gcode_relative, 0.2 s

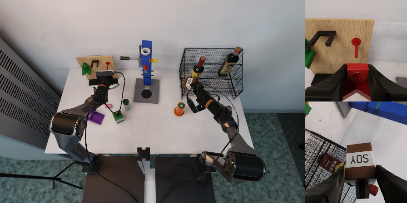R 348 -237 225, 85 36 -39, 19 49 85, 50. L 467 252 181, 93 5 -38, 5 -100 -1, 30. Camera -110 0 965, 46 -2 -89, 0 -100 2

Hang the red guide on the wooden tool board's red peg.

T1 G91 G1 X-9.1 Y-16.7 Z-12.2 A-4.0 B1.5 C-3.4 S39.7
T2 G91 G1 X0.0 Y0.0 Z0.0 A0.0 B0.0 C0.0 S15.6
